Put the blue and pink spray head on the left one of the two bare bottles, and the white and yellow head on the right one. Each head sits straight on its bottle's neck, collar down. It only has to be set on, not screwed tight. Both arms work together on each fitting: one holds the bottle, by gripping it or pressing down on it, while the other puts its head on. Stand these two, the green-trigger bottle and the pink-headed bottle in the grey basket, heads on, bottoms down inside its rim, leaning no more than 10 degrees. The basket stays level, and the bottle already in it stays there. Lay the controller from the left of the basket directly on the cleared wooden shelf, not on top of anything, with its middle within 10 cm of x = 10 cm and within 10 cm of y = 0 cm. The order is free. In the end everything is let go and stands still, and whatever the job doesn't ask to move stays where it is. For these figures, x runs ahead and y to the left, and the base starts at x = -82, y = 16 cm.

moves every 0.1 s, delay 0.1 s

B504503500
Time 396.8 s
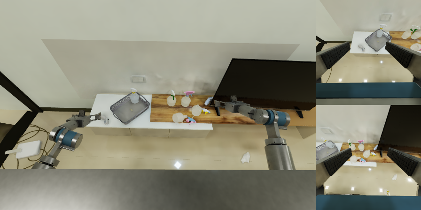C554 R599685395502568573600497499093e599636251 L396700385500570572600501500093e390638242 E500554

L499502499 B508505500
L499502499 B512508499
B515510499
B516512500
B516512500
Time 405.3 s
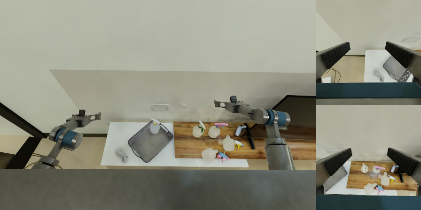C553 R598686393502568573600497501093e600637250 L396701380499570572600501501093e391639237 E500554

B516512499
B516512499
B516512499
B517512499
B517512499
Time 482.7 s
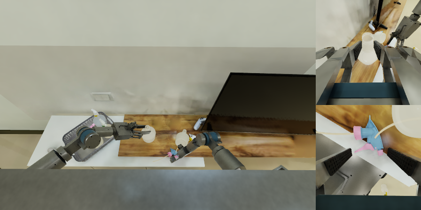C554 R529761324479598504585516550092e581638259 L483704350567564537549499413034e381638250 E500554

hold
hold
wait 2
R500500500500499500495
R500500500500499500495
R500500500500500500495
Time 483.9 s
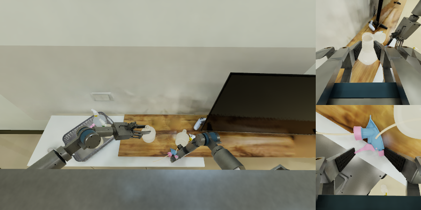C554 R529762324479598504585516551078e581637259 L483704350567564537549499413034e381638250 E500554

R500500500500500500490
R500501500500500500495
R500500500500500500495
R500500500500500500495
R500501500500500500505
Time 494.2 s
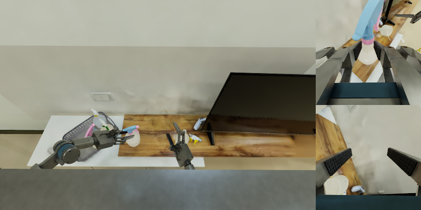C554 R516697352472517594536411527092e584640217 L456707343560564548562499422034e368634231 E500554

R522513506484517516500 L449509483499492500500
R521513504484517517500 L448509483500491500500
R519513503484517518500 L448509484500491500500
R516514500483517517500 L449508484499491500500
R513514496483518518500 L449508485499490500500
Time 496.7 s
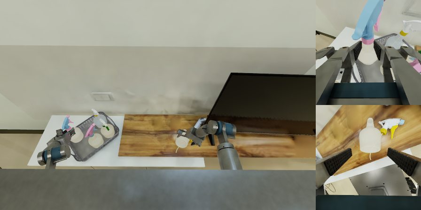C554 R540733345484596524587525458093e563635247 L356722357474568569593498537034e418639229 E500554

hold
hold
hold
R499506502 L500505501
R499511503499500501500 L501509501
R499520506 L501517502
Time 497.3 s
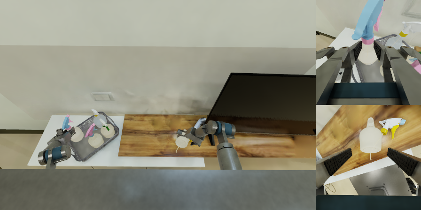C554 R539734345483596523587526458093e564635248 L356723357474567569593499537034e416640229 E500554

R499527509e515501518 L501524502500501501500e489502504
R498528509e515501519 L501526501e488502504
R497528508499500500500 L499526500
R497524506 L500521500
R497519507 L499514502
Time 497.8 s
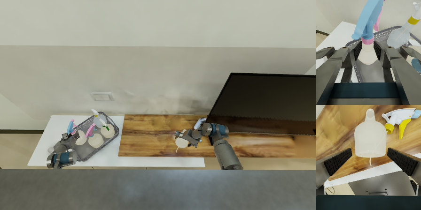C554 R538748349483596522587526457093e568635256 L357736357474568569593499536034e414640232 E500554

R498512505 L499509501
R499506503 L500504500
R500503501
hold
hold
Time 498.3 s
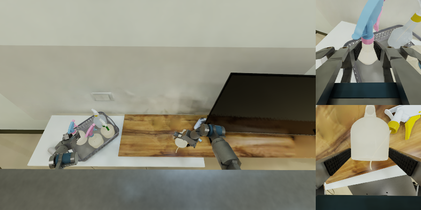C554 R537753350483596522587525457093e569633261 L357738359474567570593499536034e414640235 E500554

hold
hold
hold
hold
R500500500500500500495 L500501500500500500521
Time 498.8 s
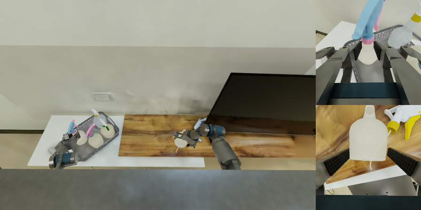C554 R537753350483596522587525457093e569633261 L357738359474567570593499536034e414640235 E500554

R500501500500500500495 L500501500500500500521
R500501500500500500495 L500500501500500500515
R500500500500500500490
R500500500500500500490
R500501500500500500490
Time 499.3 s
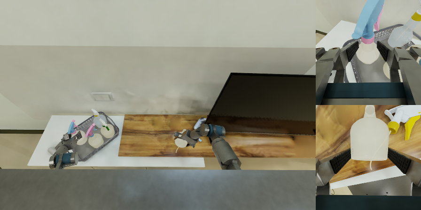C554 R537753350483596522587526457085e569633261 L357739358474567569593499536053e414640235 E500554

R500501500500500500490
R500500500500500500495
R500500500500500500495
R500500500500500500495
R500500500500500500505
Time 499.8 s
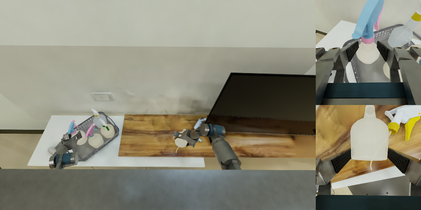C554 R537752351483596522587526457084e569633261 L357739358474567569593499536053e414640234 E500554

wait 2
R500497500 L501498497
R500493500 L501496494
R500486499502498500500 L504489490
R500480499503495500500 L507485483
R500477497507490500500 L510480476
R500476497510486501500 L511476472500501499500e496496456
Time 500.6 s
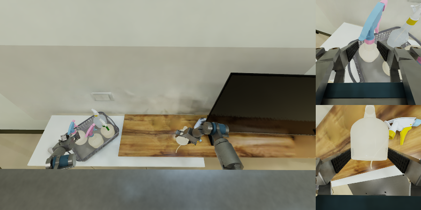C554 R538744352481595526589528464084e570635255 L357732353473566570593500537053e413640226 E500554

R500475497512482501500e524513468 L514478473500504494500e467496450
R501477495514479501500e531513468 L517482473499507490500
R501476496515477501500 L519486481499510485500
R503476497515478501500 L524492484498512481500
R503476497515478501500 L530492489498512482500
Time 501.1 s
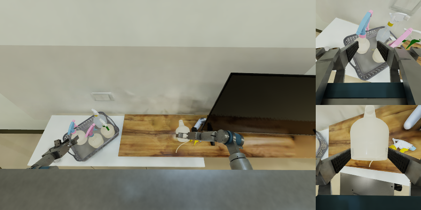C554 R537730351467586540594533508084e582640240 L367722342495570571595481526053e392636205 E500554

R502476497515478501500 L538491493499511484500
R503476498515479501500 L544489497499508488500
R503475497515479501500 L552488500499506491500
R502475497515478502500 L555486503499505492500
R501475498515478502500 L556486503499505492500
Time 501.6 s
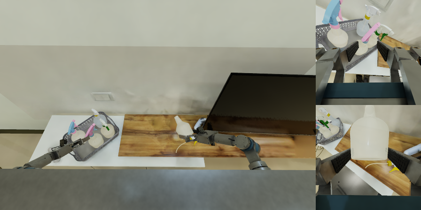C554 R538716350447572545579524556084e599641234 L391716339523569568591459511053e368628203 E500554

R503475499515479501500 L556485503500505492500
R502475498515478501500 L556485503500504492500
R502478498513480501500 L556486503500504492500
R501480499511484501500 L557486503500505492500e509508511
R501486499507489501500 L557485504499505492500e509508513
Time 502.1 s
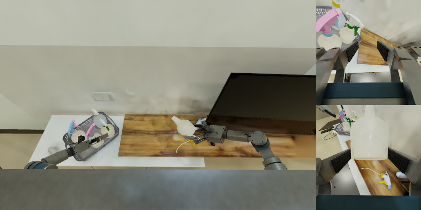C554 R539704349429559538550505587084e611639238 L421708341539565565584445504053e375632206 E500554

R501492499504493501500 L556485504499505493500
R500496500502496500500 L557484504500505492500
L556484503500505492500
L556484504500505492500
L556485504500505491500
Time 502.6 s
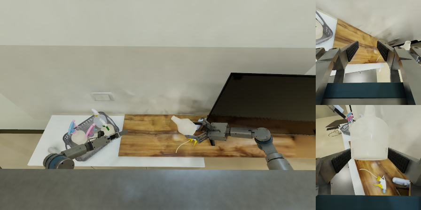C554 R539701349425557534541500591084e613638241 L452700343554558560575434497053e382637214 E500554

L556485504500506490500
L556484505499506490500
L555483506499506489500
L556483506500507489500
L556484506500507488500
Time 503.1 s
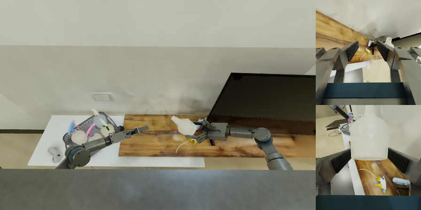C554 R539701348425557534541500591084e613638241 L482692345571547553560421490053e387640226 E500554

L555485505499507488500
L549485505499506490500
L543486505500505491500
L531490504500504493500
L519493503499502496500
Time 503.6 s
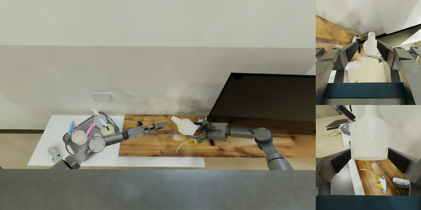C554 R539701348425557534541500591084e613638241 L508684347584533543543411484053e390641243 E500554

L509497501
L503499500
hold
hold
L504501502
L507502505500499499500
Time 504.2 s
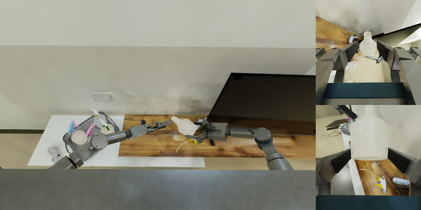C554 R539701348425557534541500591084e613638241 L512683348585531542541410484053e392640247 E500554

L514503510500497499500
L520505513500497499500
L522505513
L522505513500498499500
L517504510
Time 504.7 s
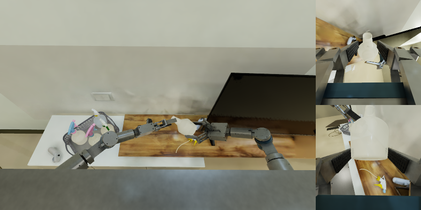C554 R539701348425557534541500591084e613638241 L519686353584530545540409486053e399641250 E500554

L514503507
L509502505
L505501503
L502501501e497499506
Le496499505
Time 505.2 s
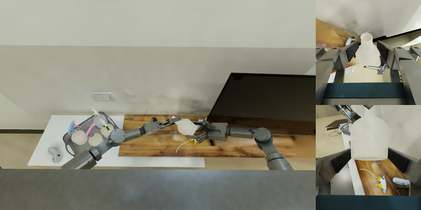C554 R539701348425557534541500591084e613638241 L526687356584529546539409486053e405640254 E500554

hold
hold
hold
L500500500500500500495
L500500500500500500495
L500501500500500500490
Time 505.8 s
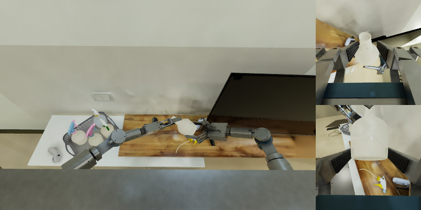C554 R539701348425557534541500591084e613638241 L526687356584529546539409486052e404639255 E500554

L500501500500500500490
L500500500500500500490
L500500500500500500490
L500500500500500500490
L500500500500500500490
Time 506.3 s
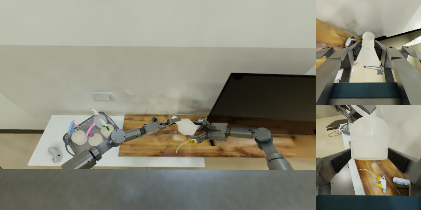C554 R539701348425557534542501591084e613638241 L526688356584530546540409486036e404639255 E500554

L500501500500500500490
L500501500500500500495
L500500500500500500495
L500499500500500500495
L500501500500500500505
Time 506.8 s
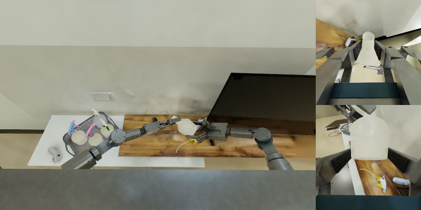C554 R539701348425557534542501591084e613638241 L526688356584530546540409486035e404639255 E500554

hold
hold
hold
R500501500500500500514
R500501500500500500511
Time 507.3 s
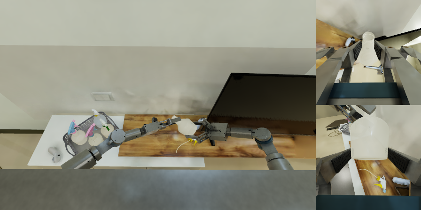C554 R539701349425557534541500591084e613638241 L526688356584529546539409486035e404639255 E500554

R500500500500500500509
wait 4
R501500499
R501500499
R507495497
R513490494
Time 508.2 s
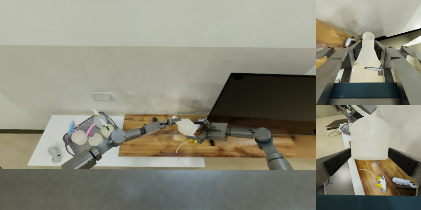C554 R540700348425557534541500591092e614638241 L526688356584529546539409486035e404639256 E500554

R521488491500501500500
R527487489499502499500 Le494499506
R531501491495504496500 L498502500502503502500e491497511
R533515495492507494500 L496504500505505504500
R533531500489510492500 L493507500509508506500
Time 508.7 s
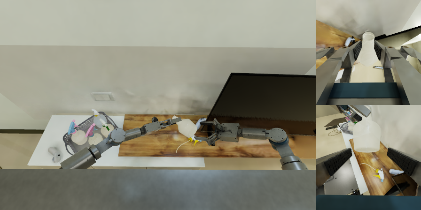C554 R552697344428561535546503589092e621636237 L526687356585530544541410482035e402639258 E500554

R533545502486513490500 L491510500511511508500
R533550502485514489500 L489511501512512510500
R534551504485513488500 L488511501514513511500
R530550505486512489500 L487513501515514511500
R526547506488511490500 L487513501515514511500
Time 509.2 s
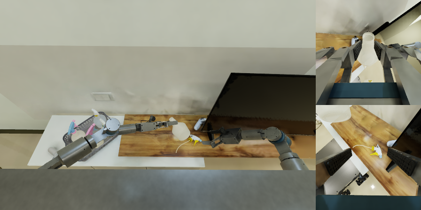C554 R571722345451582529568515572092e621636241 L521693356587536533548427451035e398635267 E500554

R516540506491508493500 L488512501514513511500
R506533507494505495500 L488512502514513511500
R500522505497503498500 L487512502515514511500
R497512504 L486512502515514512500
R497505502 L486513502515513512500
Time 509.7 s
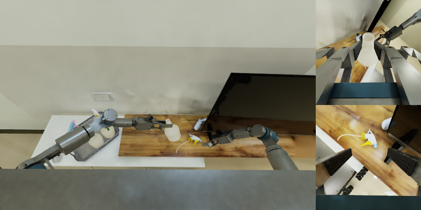C554 R577739347463590523577516562092e615636251 L516699356586545523545452424035e396631275 E500554

L487513502515514511500
L487513501515514511500
L487512502515513511500
L487512502513512511500
L489510502511510509500
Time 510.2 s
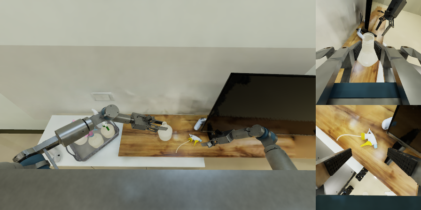C554 R577740347463590523577516561092e614636252 L509706356580559515527488404034e394626282 E500554

L492507501508507506500e500499502
L494506501505504504500e501501500
L497503501502502502500
hold
hold
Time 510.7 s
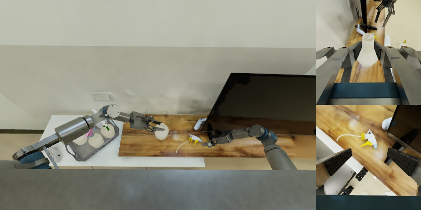C554 R577740348463590523577516561092e614636252 L505709357576564514517501402034e394625284 E500554

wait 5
R498505501
R496510502
R491518505501499500500
R487524507
R485526508
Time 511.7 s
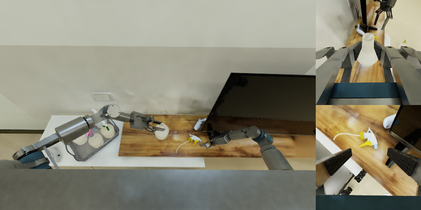C554 R574747349463590524577515562092e611636255 L506709356576564514517501402034e394625284 E500554

R486526509500500501500
R488522508
R490517507
R493512505
R495509502
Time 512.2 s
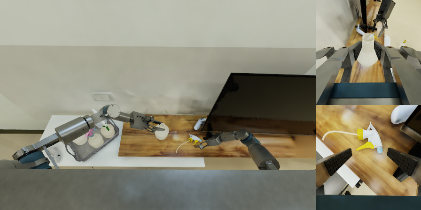C554 R569759352462590523576516563092e602635265 L506709356576564514517501402034e394625284 E500554

R497506502
R498503502
hold
hold
hold
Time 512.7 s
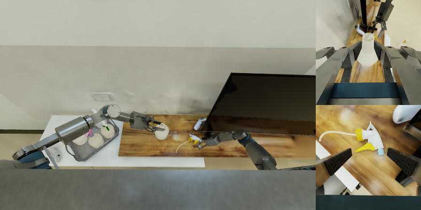C554 R568761353462589523576516563092e600634268 L506709357576564514517501402034e394625284 E500554

hold
R500500500500500500495
R500500500500500500495
R500500500500500500495
R499500500500500500490
R500501500500500500490
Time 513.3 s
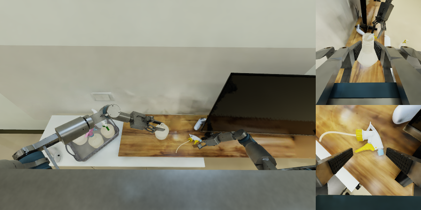C554 R568761353462589524576516563086e600634268 L506709357576564514517501402034e394625284 E500554

R500501500500500500490
R500500500500500500490
R500500500500500500495
R500500500500500500490
R500500500500500500495
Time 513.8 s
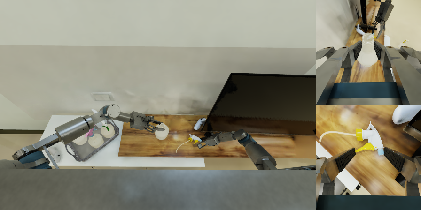C554 R567761353462589524576516563078e600634268 L506709357576564514517501402034e394625284 E500554

R500500500500500500495
R500501500500500500495
R500501500500500500505
hold
hold
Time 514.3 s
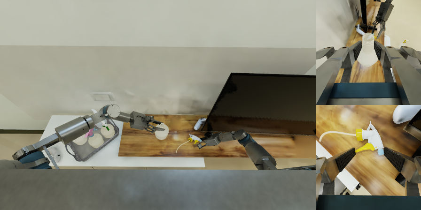C554 R568761353462589524576516563078e601634268 L506709357576564514517501402034e394625284 E500554

hold
R500497500
R500493500
R500486498501499500500
R500480499
R496472499506498497500
R492463500511497495500
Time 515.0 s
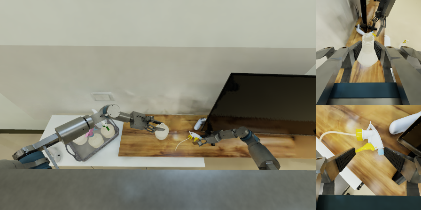C554 R566751355462588527576514563078e603636261 L506709357576564514517501402034e394625284 E500554

R486456499516495494500
R482453499520493492500
R480451499523493491500
R480451500523493491500
R478449500524493491500
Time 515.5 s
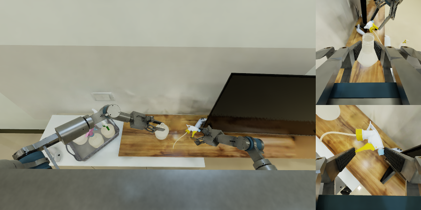C554 R557726356469579553569480570078e608640235 L506709356576564514517501402034e394625284 E500554

R479449500524493491500
R478449499523493490500
R479449500523494490500
R478448500524493491500
R478448500524493491500
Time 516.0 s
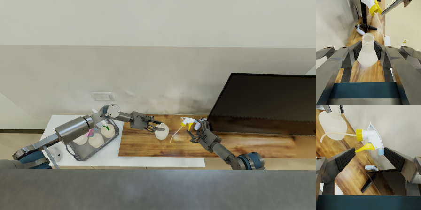C554 R546698357473553580553439559078e605639215 L506709356576564514517501401034e394625284 E500554

R481447500523494491500
R484446500522494492500
R487447500521494492500
R488449500520494492500
R484463501516495494500
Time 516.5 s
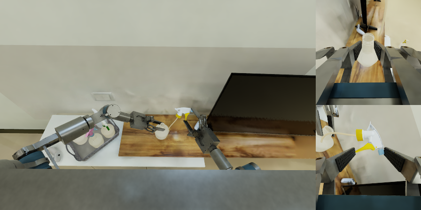C554 R537668357468521592535412532078e602637206 L506709356576564514517501401034e394625284 E500554

R479473501513496495500
R476487501508498497500
R475496502505499499500
R481500502
R488499501502500500500
